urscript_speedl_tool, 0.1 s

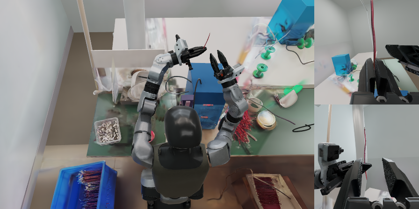R 228 576 584, -44 -55 71, 84 4 54, 30. L 191 583 622, 95 -24 21, 26 17 -95, 2. Camera 1060, 1 85 53, 100 -2 0

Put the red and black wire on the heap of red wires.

speedl(in_tool([0.000, 0.000, 0.000, 0.00, 0.00, 0.00]), a=5) # right
rq_move(163) # right
speedl(in_tool([0.000, 0.000, 0.000, 0.00, 0.00, 0.00]), a=5) # left
rq_move(255) # left
